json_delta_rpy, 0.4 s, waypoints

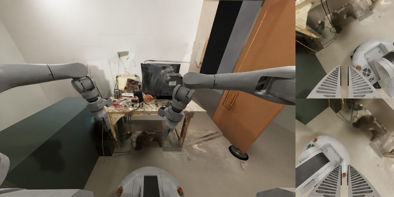R 280 -101 98, 10 13 -99, 76 -64 -1, 17. L 332 310 127, 12 -7 -99, -53 -85 0, 19. Base. Camera -120 26 589, 89 -1 -45, 0 -100 1

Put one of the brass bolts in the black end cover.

{"right": {"position": {"x": 0.0, "y": 0.2, "z": 0.2}, "rotation": {"roll": 0.0, "pitch": 0.1, "yaw": 0.0}}, "left": {"position": {"x": 0.1, "y": 0.1, "z": 0.0}, "rotation": {"roll": -0.1, "pitch": -0.1, "yaw": 0.0}}, "base": {"forward": 18.0, "left": 7.8, "turn_left": -0.5}}
